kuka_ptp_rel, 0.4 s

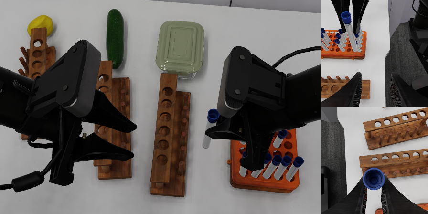R joints 16 84 -68 36 65 -73, 252 -82 263, 7 60 -80, 99 -11 1, 12. L joints -27 74 -62 -51 62 79, 201 40 303, 2 -78 -63, -100 -3 0, 29. Camera 11 -25 739, 49 5 -87, 9 -100 0

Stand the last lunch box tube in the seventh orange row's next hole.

R: PTP_REL {A1 -9.88, A2 2.33, A3 -1.72, A4 0.12, A5 1.24, A6 -3.14}
R: GRIP(0.0)
L: PTP_REL {A1 2.21, A2 -2.97, A3 2.47, A4 0.13, A5 -0.24, A6 -1.12}
L: GRIP(30.3)
